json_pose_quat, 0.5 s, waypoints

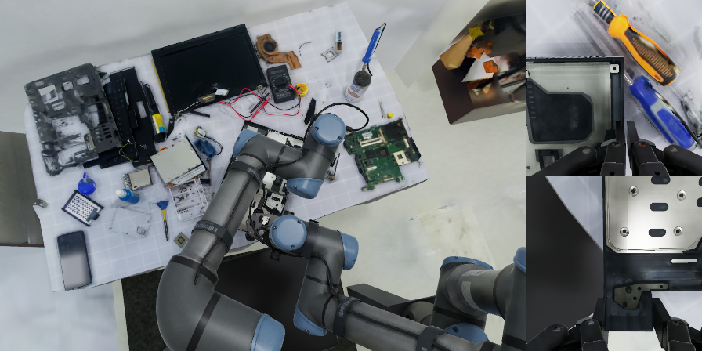R 340 -25 48, 0 1 -100, 87 -50 0, 42. L 544 -160 41, 0 1 -100, -50 -87 -1, 4. Camera 322 30 1111, 19 -4 -98, -19 -98 0
{"right": {"position": [0.340, -0.025, 0.048], "rotation": [0.003, -0.865, -0.501, -0.004], "gripper": 0.042}, "left": {"position": [0.544, -0.160, 0.041], "rotation": [0.007, -0.966, 0.259, 0.003], "gripper": 0.004}}

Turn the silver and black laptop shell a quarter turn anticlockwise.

{"right": {"position": [0.341, -0.025, 0.083], "rotation": [0.008, -0.865, -0.501, -0.017], "gripper": 0.002}, "left": {"position": [0.545, -0.159, 0.077], "rotation": [0.014, -0.966, 0.259, 0.000], "gripper": 0.000}}
